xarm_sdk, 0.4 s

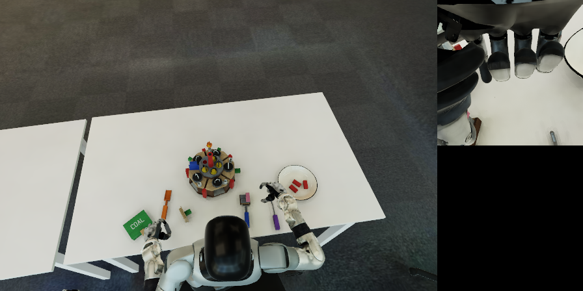R 298 -175 72, 0 50 -86, -100 1 1, 51, tips -16 -65 138, -17 -130 135, 2 -82 86, 16 -84 82, 28 -86 76. L 159 239 69, 28 -57 -77, 89 46 -2, 38, tips 14 72 137, 12 123 135, 17 82 84, 30 83 78, 44 87 71. Camera -136 10 1121, 56 0 -83, -2 -100 -2
right.set_servo_cartesian([298.2, -174.8, 71.8, 179.4, 30.2, -90.7])
right.set_gripper_position(562)
right.move_thumb(-15.6, -65.1, 138.1)
right.move_index(-16.5, -129.8, 135.2)
right.move_middle(1.6, -82.4, 85.8)
right.move_ring(15.6, -84.0, 81.7)
right.move_little(28.3, -86.4, 75.8)
left.set_servo_cartesian([159.0, 238.6, 69.1, -178.6, 39.4, 118.2])
left.set_gripper_position(422)
left.move_thumb(14.3, 71.7, 137.0)
left.move_index(11.7, 123.3, 135.0)
left.move_middle(17.0, 81.7, 84.4)
left.move_ring(30.2, 83.3, 78.2)
left.move_little(43.8, 86.8, 71.1)

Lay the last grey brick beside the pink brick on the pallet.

right.set_servo_cartesian([300.4, -177.3, 73.2, 179.9, 30.4, -90.9])
right.set_gripper_position(600)
right.move_thumb(-15.4, -65.6, 138.1)
right.move_index(-16.4, -129.2, 135.3)
right.move_middle(1.6, -82.4, 85.9)
right.move_ring(15.6, -84.0, 81.6)
left.set_servo_cartesian([163.1, 244.8, 122.5, -179.7, 40.7, 116.8])
left.set_gripper_position(0)
left.move_ring(30.1, 83.3, 78.2)
